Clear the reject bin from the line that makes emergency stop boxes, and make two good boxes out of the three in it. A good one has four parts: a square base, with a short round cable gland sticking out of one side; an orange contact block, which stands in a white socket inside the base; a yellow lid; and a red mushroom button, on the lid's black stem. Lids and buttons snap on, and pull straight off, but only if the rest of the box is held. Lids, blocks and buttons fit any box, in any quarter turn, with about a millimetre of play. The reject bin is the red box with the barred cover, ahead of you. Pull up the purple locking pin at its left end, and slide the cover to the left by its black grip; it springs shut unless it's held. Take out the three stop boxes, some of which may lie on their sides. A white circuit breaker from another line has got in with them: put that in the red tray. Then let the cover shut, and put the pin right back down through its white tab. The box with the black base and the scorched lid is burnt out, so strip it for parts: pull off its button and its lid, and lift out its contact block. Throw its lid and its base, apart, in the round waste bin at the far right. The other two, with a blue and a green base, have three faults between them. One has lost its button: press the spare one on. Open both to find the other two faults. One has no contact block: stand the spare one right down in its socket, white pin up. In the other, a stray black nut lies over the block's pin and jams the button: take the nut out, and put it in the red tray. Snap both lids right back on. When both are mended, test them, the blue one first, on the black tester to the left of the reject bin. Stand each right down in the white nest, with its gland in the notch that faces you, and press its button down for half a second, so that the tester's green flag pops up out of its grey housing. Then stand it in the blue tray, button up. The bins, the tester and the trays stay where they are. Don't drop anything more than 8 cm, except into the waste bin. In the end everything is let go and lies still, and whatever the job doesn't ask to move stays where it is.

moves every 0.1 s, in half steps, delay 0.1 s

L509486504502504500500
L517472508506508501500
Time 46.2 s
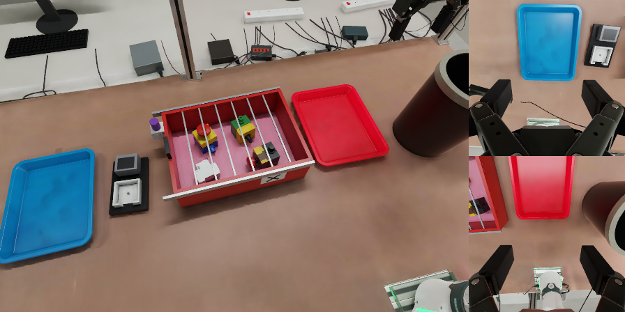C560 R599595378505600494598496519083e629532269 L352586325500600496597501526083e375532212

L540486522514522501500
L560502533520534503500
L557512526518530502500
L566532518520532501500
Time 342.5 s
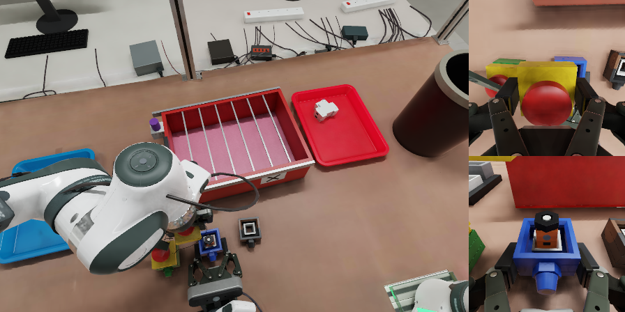C560 R482696288479534592597500522063e579595189 L468666289498600501597501525063e403535210

R496510499 L399464465499506496490
R496510499 L403466466499506496490
R496510499 L430472468499506494490
R496510499 L439480471499506494490
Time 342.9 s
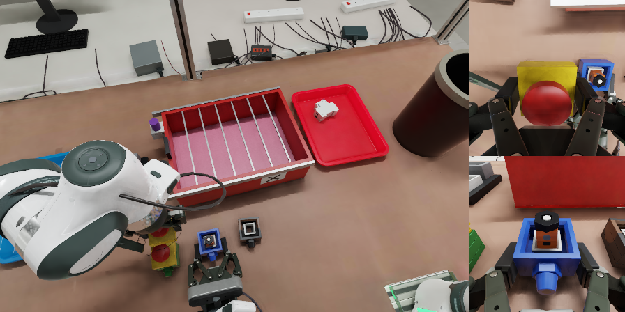C560 R482696288479534592597500522063e579595189 L453662288498600500597502525063e394532206

R496510499 L447486473499506494490
R496510499 L450492475501506494490
R496508501 L456492479501506494490
R495506503 L471490483501506494490
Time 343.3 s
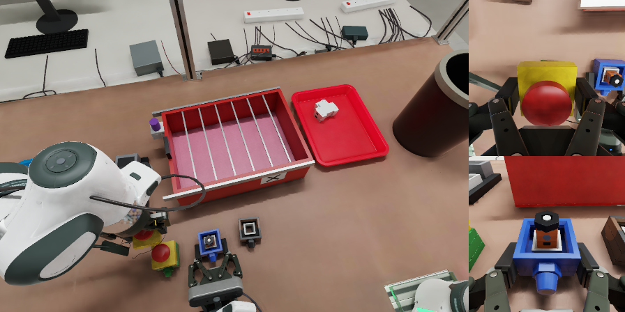C560 R482697288479535591598501522063e579596189 L445662286498600499597503525063e388531204

R495504503 L483494486502506492490
R497502503 L489500487504506493490
L490506489504506493490
L490508489504506493490
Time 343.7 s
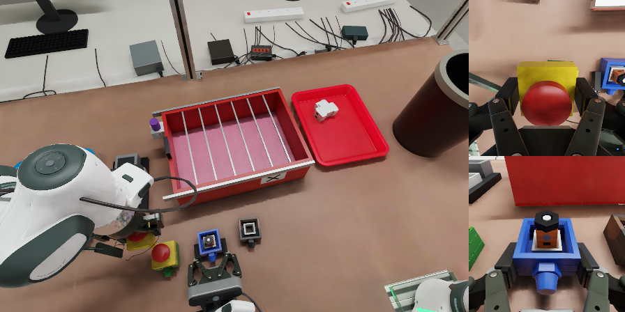C560 R482697288479534592598501522063e578596189 L442663285498600499597503525063e387530203

L492508492504506493490
L492508492503506495490
L493506494501506494490
L497502495501506494490
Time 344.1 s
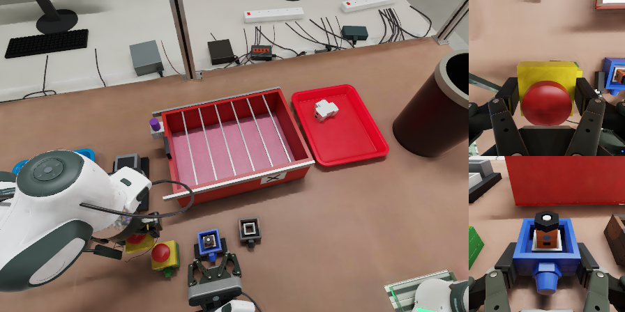C560 R482698288479534592598501522063e578597189 L441665284498600499597502524063e387530203

L499498498503506495490
L500498498503506495490
L500498498503506495490
L499498496501504494490
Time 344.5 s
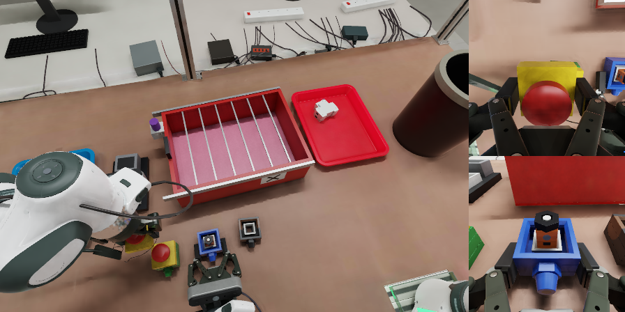C560 R482698288479534592598501522063e578597189 L441665284498600499597502523063e386530203

L499496494
L502492492
L506492491
L506492493
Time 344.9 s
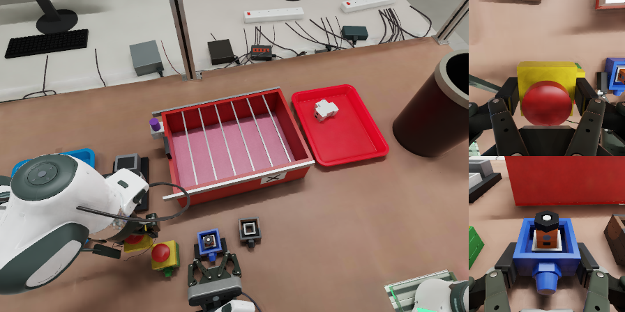C560 R482698288479534592598501522063e578597189 L440666285499600500598501522063e386530203

L505496495
L503498497
hold
hold
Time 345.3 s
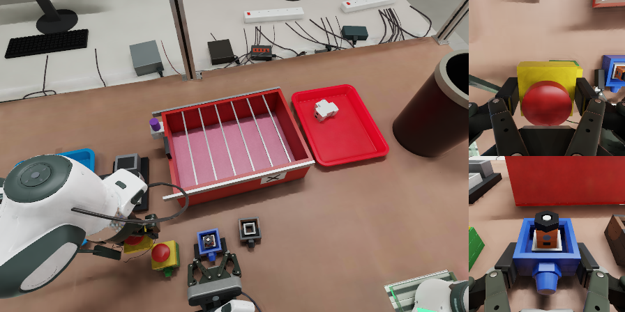C560 R482697288479534592598501522063e578597189 L441665284501600500598499522063e385530202

hold
hold
hold
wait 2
R502500500500500498520
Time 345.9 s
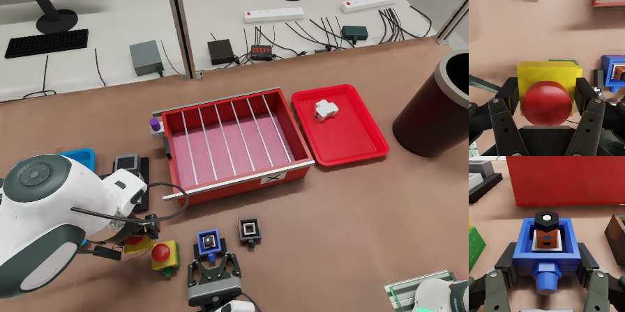C560 R481697288479534592597501522063e578597189 L441665284501600500598499522063e385530202

R502500500500500498520
R502500500500500498520
R502500500500500498513
R504502499
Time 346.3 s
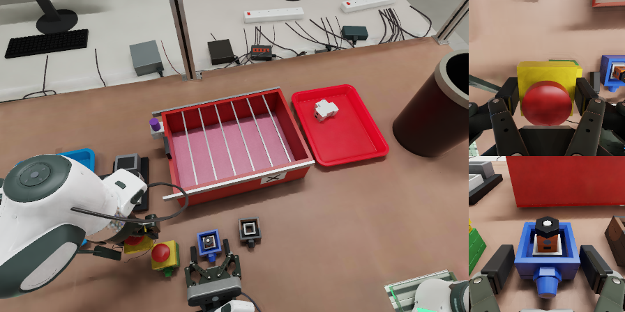C560 R481697288479534592597501522081e578597189 L441665284501600500598499522063e385530202

R504504499
R504504499
R504504499
R504504499
R504504499
R504502499
hold
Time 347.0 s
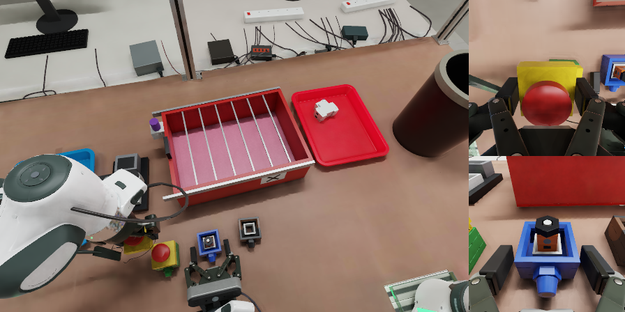C560 R481697288479534592597500523082e579597189 L441665284501600500598499522063e385530202

R501486502
R501470504
R498452508
R498436508
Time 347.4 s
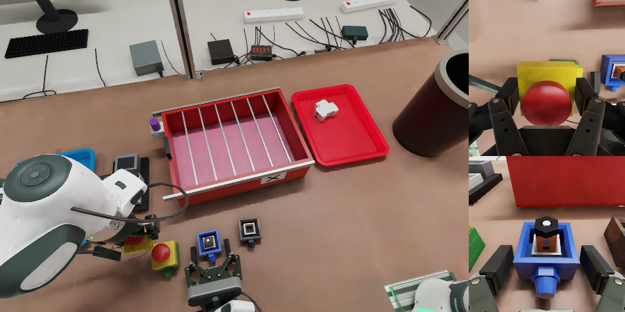C560 R481696288479533592597500523082e579596189 L441665284501600500598499522063e385530202

R501434506
R503436505
R506456501
R506472501
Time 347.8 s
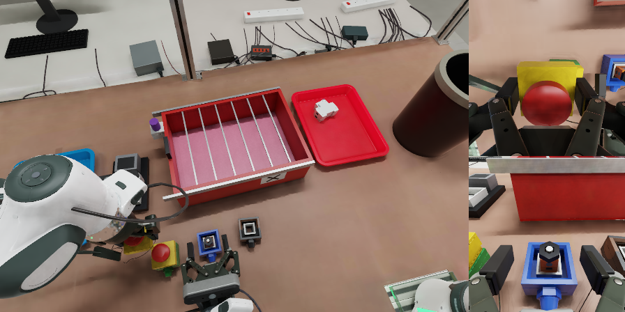C560 R480688290479533592597500522082e580593189 L441665283501600500598500522063e385530202

R506484499
R504488501
R502490500
R500490500
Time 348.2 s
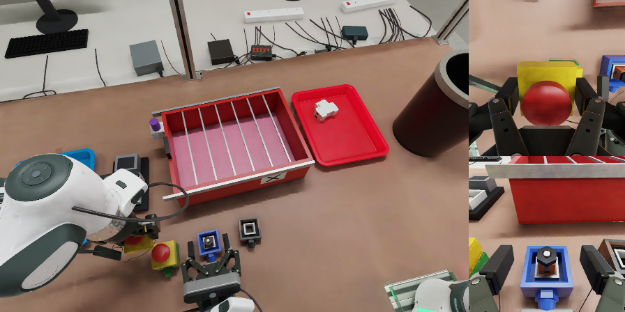C560 R481687290480534592598500522082e580591189 L441665284501600500598499522063e385530202

R500490500500498500460
R500490500500500502460
R500494500500500502460
R500496500500500502460
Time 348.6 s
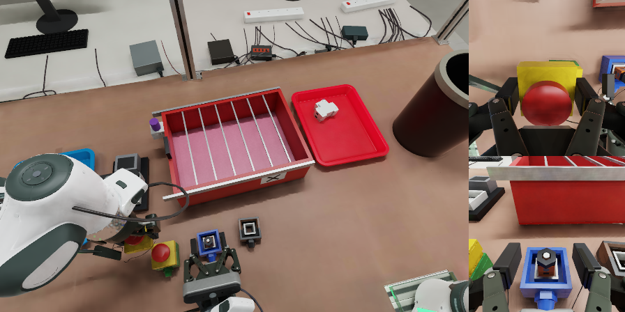C560 R481686290479534592597499522059e581590189 L441665284501600500598499522063e385530202

R500500500500500502460
R500502500500500502461
R498502500500500502475
R498502500500500502477
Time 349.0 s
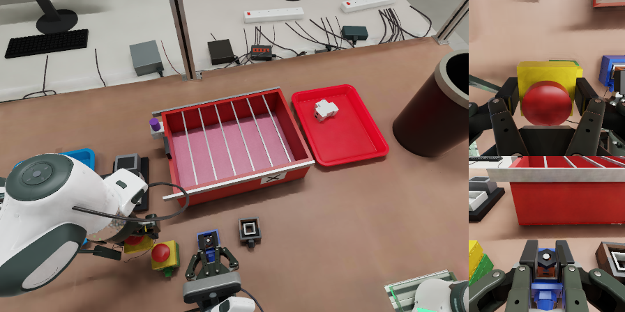C560 R481685290479534592597500522023e581589190 L441665284501600500598500522063e385530202

R498502500500500502477
R498502500500500500477
hold
hold
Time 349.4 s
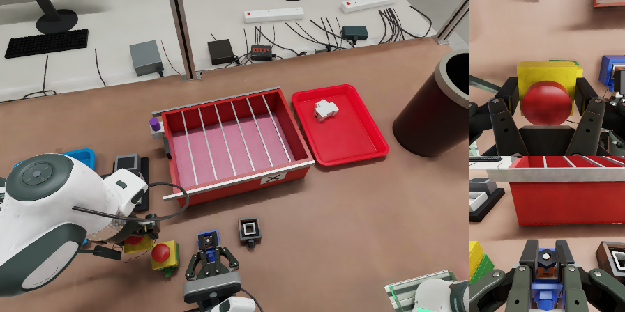C560 R481685290479534592598500522023e581589190 L441665284501600500598500522063e385530202

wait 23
R498492500
R498482500
R500472502
R501462502
R505444505
R509428506
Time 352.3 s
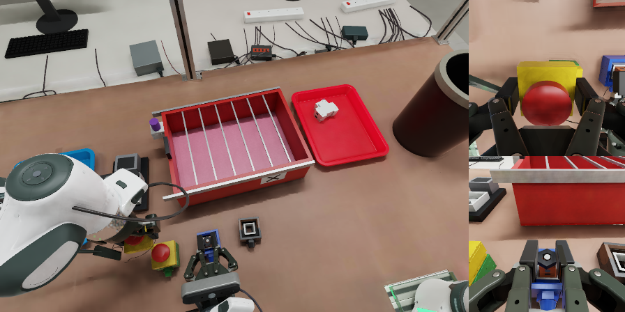C560 R480684290479534592597500523023e581588190 L441665284501600500598500522063e385530202

R531408518498506501490
R553396527496512501490
R584400543492516498490
R605412551488516497490
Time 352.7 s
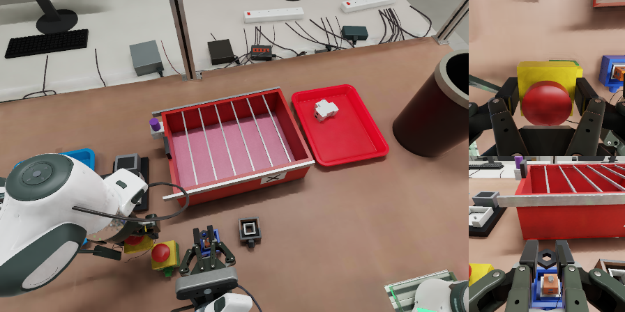C560 R480673293480533592598501521023e583582191 L441665284501600500598500522063e385530202

R614432555488516497490e555408511
R617450553488514497490e553420511
R596470536488510497490
R588480534490508498490
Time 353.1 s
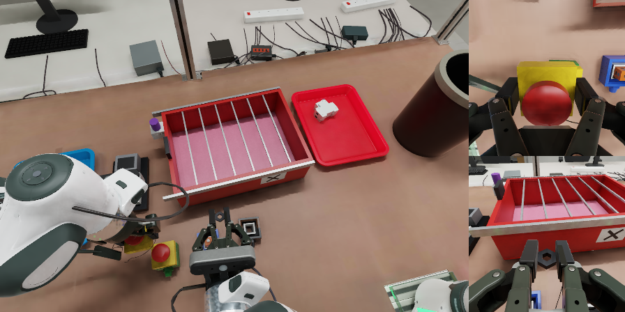C560 R492662301488536593599501512023e587572193 L441665284501600500598500522063e385530202

R587482538490508500490
R572484532490506500490
R579484538490508500490
R585486539488508499490
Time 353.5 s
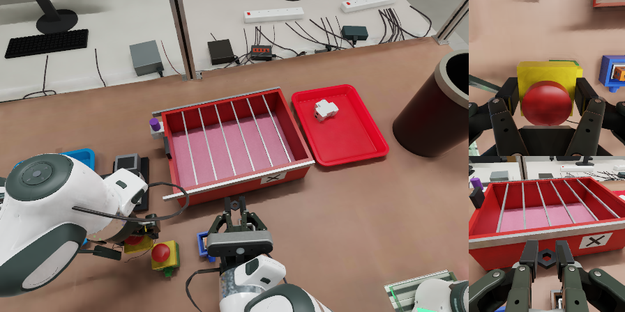C560 R501659308493537593600500507023e590567194 L441665284501600500598500522063e385530202

R573490530488506499490
R578492534487506501490
R586494538487508501490e530462512
R573498528487506501490
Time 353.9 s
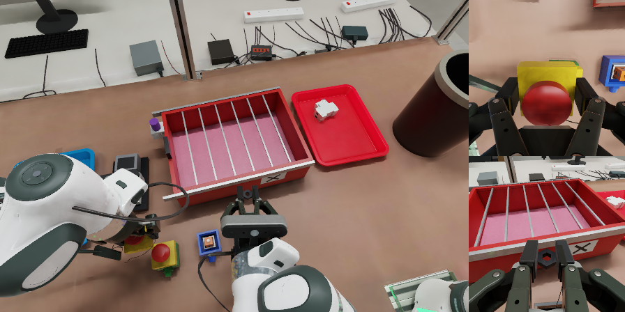C560 R510656314497539592600500503023e592564196 L441665284501600500598500522063e385530202

R579498532487506501490
R584500535487508501490
R572500526489506501490
R577502529487508501490
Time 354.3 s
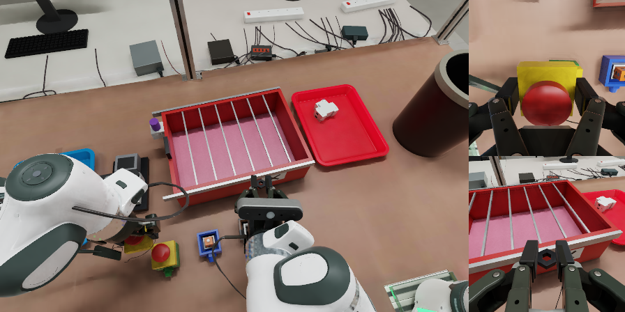C560 R519655321501541591600500498023e593561197 L441665284501600500598500522063e385530202

R582504535487508501490
R570506525487506501490
R575508531487506501490
R580510534487508501490
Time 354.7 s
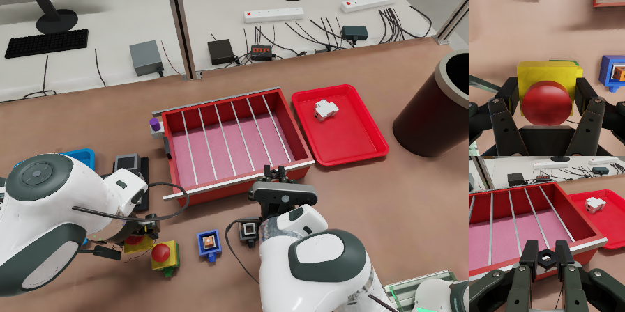C560 R527654327505543590600500494023e594559198 L441665284501600500598500522063e385530202

R568510527487506501490
R574512533487508503490
R579516538485508502490
R567516531487506503490
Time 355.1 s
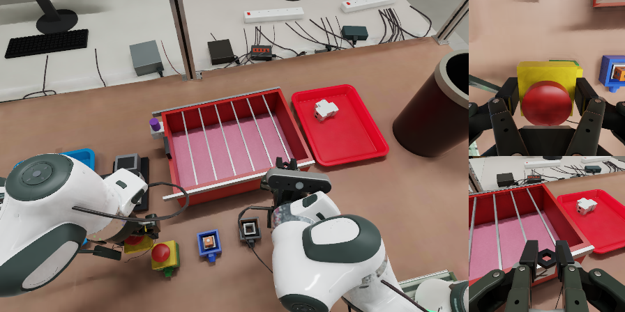C560 R536653333509545589599500490023e594558200 L441665284501600500598500522063e385530202

R573518537485508502490e498482524
R579520540485510502490
R567518531487508503490
R572520534487510503490
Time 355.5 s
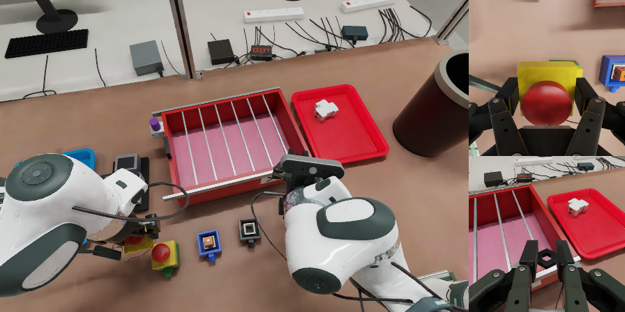C560 R545654339513547587599500486023e592557202 L441665284501600500598500522063e385530202

R577520539488510505490
R565520530488508505490
R571520536489508503490
R577520539489508503490
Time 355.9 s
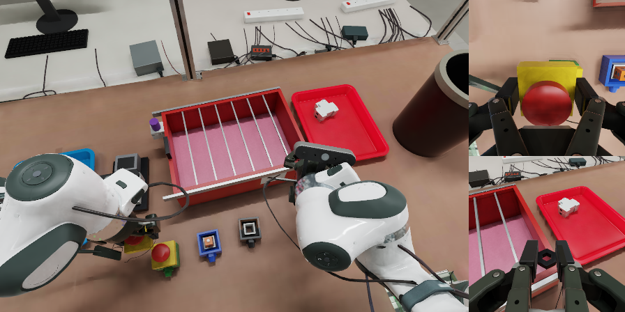C560 R553655345517550585598500481023e590556206 L441665284501600500598500522063e385530202

R565518530491506504490
R571520536491508504490
R577522539491510504490
R564518532493508504490
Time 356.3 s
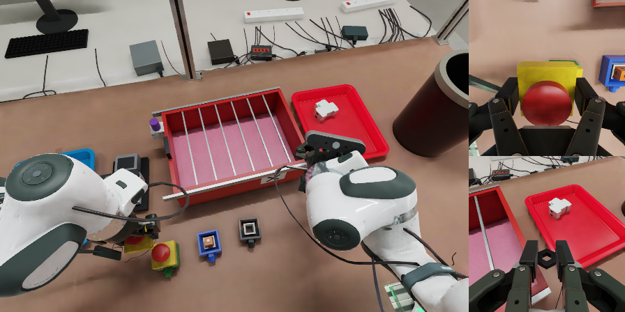C560 R562657351520552583597500476023e586556210 L441665284501600500598500522063e385530202

R569520538491508504490
R574524541491508504490
R563522530493506502490
R568528533493508502490
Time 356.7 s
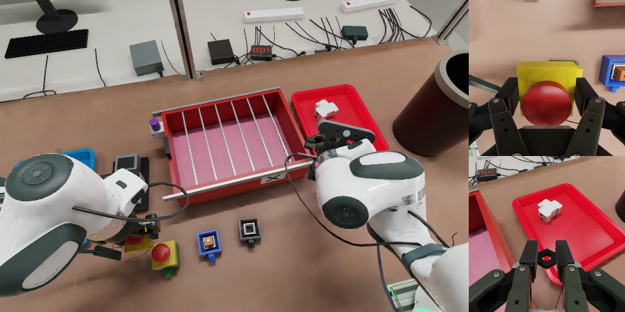C560 R570659358524555580596500472023e582556216 L441665284501600500598500522063e385530202

R571532536493508502490
R561528529495506503490
R565530537495506503490
R570532542498508501490
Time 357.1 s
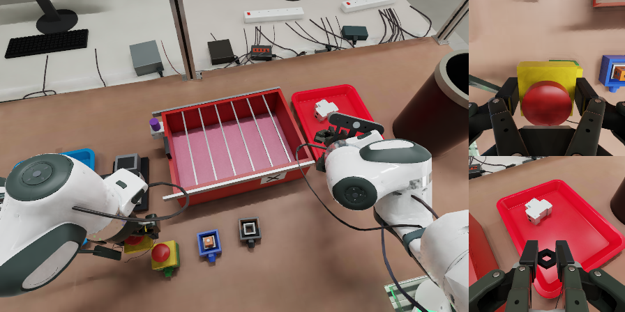C560 R579664363526559577595500467023e578557224 L441665284501600500598500522063e385530202

R560526540500506500490
R561532544500506500490
R560534550502506499490
R554534548502506499490
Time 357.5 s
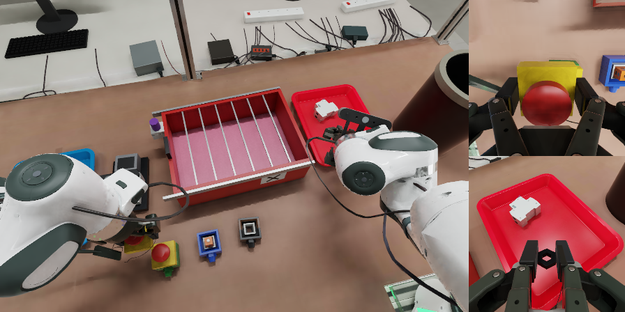C560 R588670368529562573593501463023e573559232 L441665284501600500598500522063e385530202

R556544549502508499490
R554554548502510500490
R545550542504508501490
R538556538503510503490
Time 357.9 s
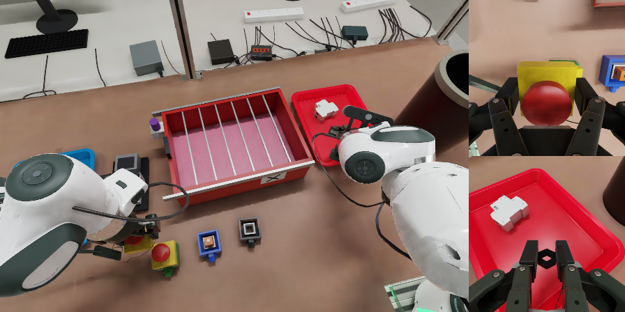C560 R596677373532564570591498460023e567565242 L441665284501600500598500522063e385530202

R531554534505510503490
R526552529505510503490
R517534525507508504490
R513528522507506504490
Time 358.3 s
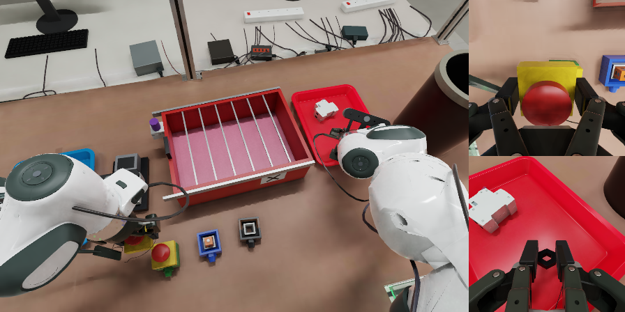C560 R600686376535566567590497456023e564571250 L441665284501600500598500522063e385530202

R510524519509506504490
R508522516509504504490
R509522515509504504490
R508514516509504504490
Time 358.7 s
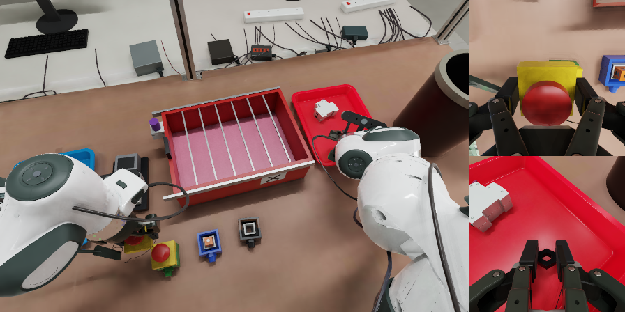C560 R601691377535566566589497455023e562575253 L441665284501600500598500522063e385530202

R508512516509504504490
R506512516507504504490
R505508514507504504490
R505508514507504506490
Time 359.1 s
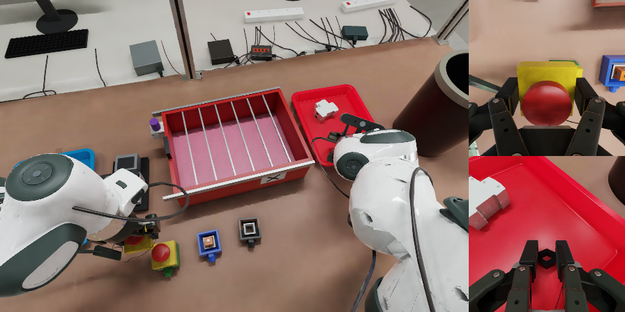C560 R601694378536566566589497455023e560579254 L441665284501600500598500522063e385530202

R507510514509504506490
R507506514509504504490
R507504512509502504490
R505500514509502504490
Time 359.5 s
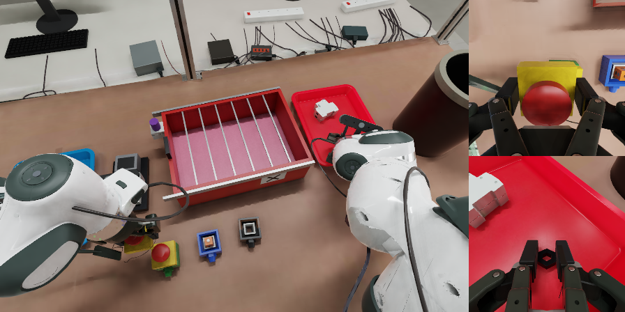C560 R601695378536566566589497455023e560580254 L441665284501600500598500522063e385530202

R505496514509502504490
R505494514509504504490
R503494511507504504490
R504494509507502504490
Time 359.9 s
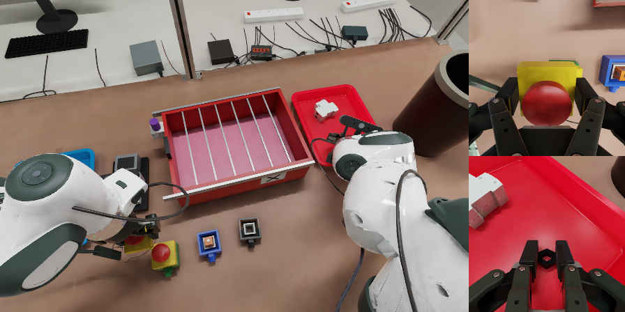C560 R602696378536565567589498454023e559582254 L441665284501600500598500522063e385530202

R502496507
R503496505
R504494501
R500492500
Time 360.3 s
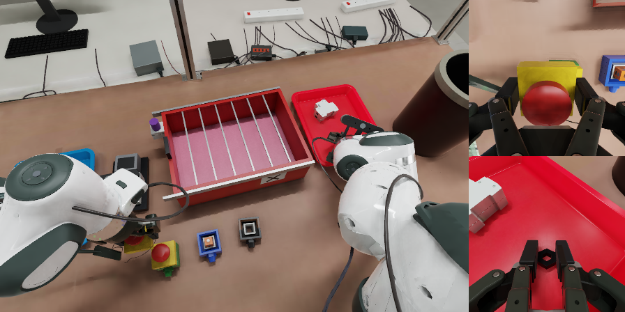C560 R602696379535564568588501453023e558585254 L441665284501600500598500522063e385530202

R496492499
R497494497
R499496496
R501498494
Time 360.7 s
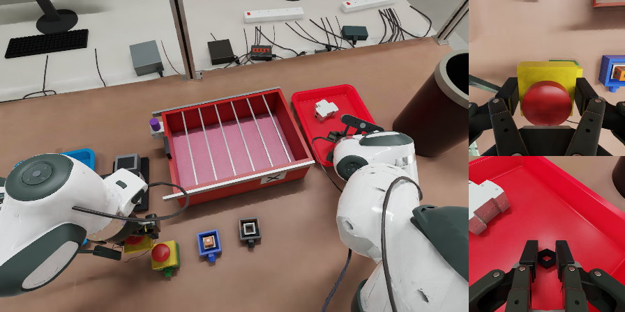C560 R602695380535564569589501454023e558585253 L441665284501600500598500522063e385530202

R503500495
R505500495
R505500495
R505500495
R505500495
R505500495
R503500495
R501500496
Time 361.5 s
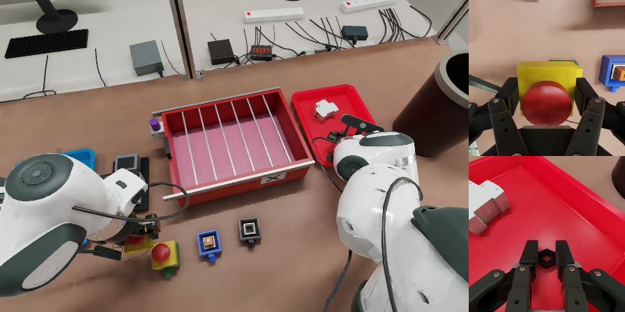C560 R602695380535564569589501454023e558585253 L441665284501600500598500522063e385530202

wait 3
L504484499
L510470500
L536470503
L562476507
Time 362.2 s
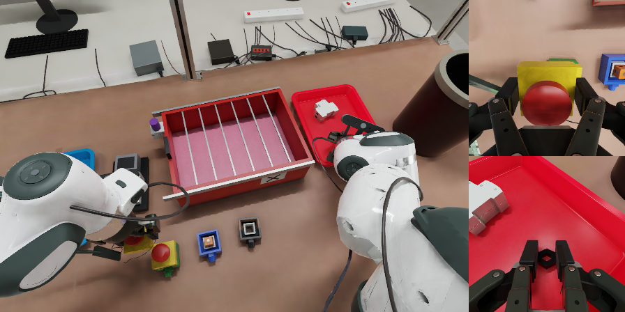C560 R602695380535564569589501454023e558585253 L441663283501600499598499522063e385530201

L582492508
L595506509
L598522514
L598532520501496506490
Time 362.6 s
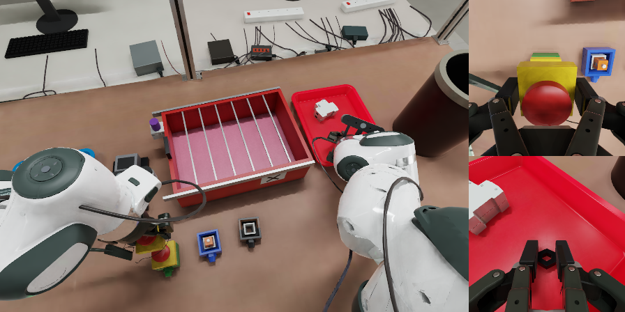C560 R602695379535564569589501454023e558585253 L452659283503600500598497520063e387530201

L597542524499496506490
L599548524499496506490
L597556524
L598562522
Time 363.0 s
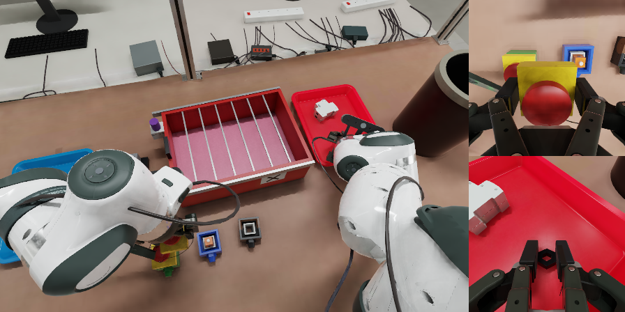C560 R602695379535564568588501453023e558584253 L465661284502600500598498520063e396532206

L573554520
L563566520
L553570519
L547570520
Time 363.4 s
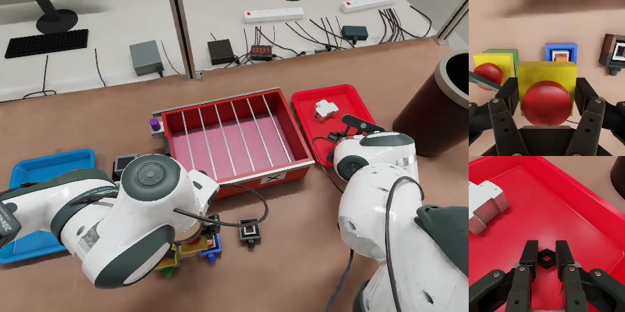C560 R602695379535564568588501453023e558584253 L475667284501600499598500520063e405536210

L539572518
L531568516
L525562514
L519550513
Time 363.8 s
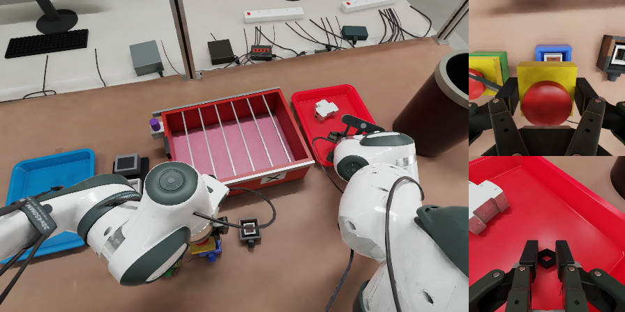C560 R602695379535564568588501453023e558584253 L478675285500600499598500520063e411539213

L518536513
L516526510
L514522510
L514522510
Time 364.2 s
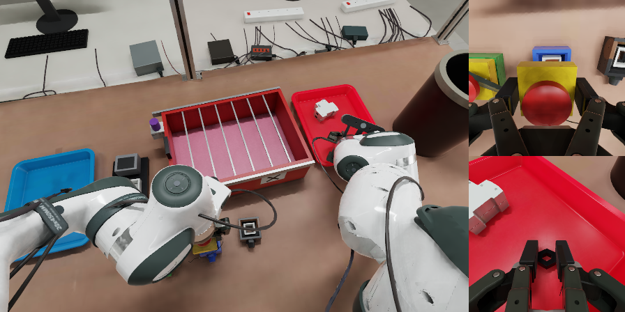C560 R602695379535564568589501454023e558584253 L479677286500600499598500520063e413541214

L512522509
L510522509
L509524506
L505520505
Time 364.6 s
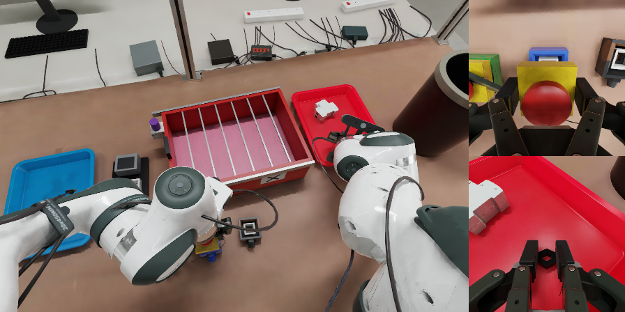C560 R602695379535564568589501454023e558584253 L480679286500600500598500521063e414542215

L501518504
L497516503
L497514503
L497512503
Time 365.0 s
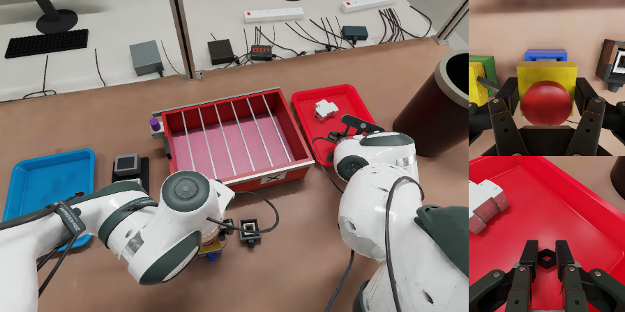C560 R602695379535564568589501454023e558584253 L481683286500600500598500522063e416543216

L497512503
L497506503
L497502503
L498498501
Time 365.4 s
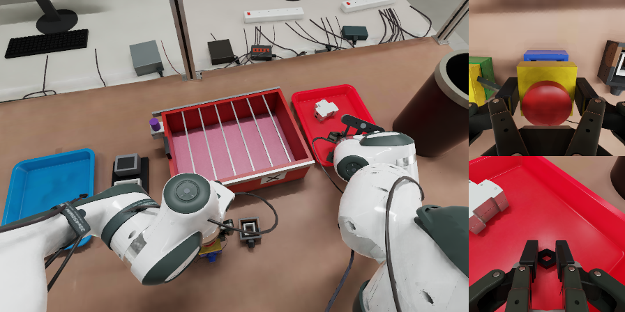C560 R602695379535564568589501454023e558584253 L481685286500600500597500522063e417544217

L496496501
L496496501
L496496501
L496496499
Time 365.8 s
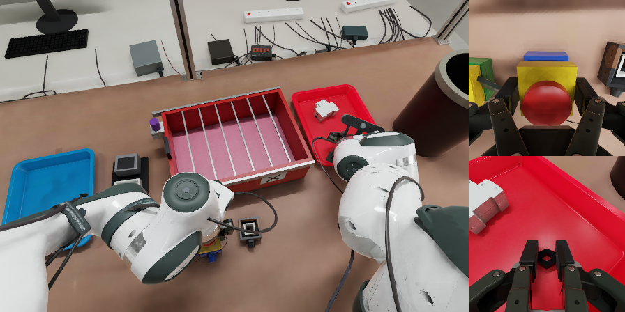C560 R602695379535564568589501454023e558584253 L481685287500600500597500523063e417544217

L499496498
L499496498
L499496498
L499496498
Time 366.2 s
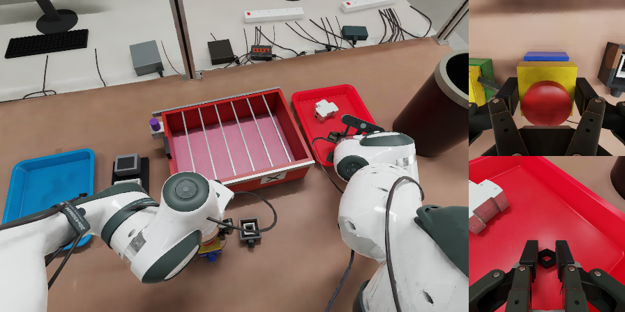C560 R602695379535564568589501454023e558584253 L481685287500600500597500522063e417544218

L499496498
L499496498
L499496498
L499496498
L497498497
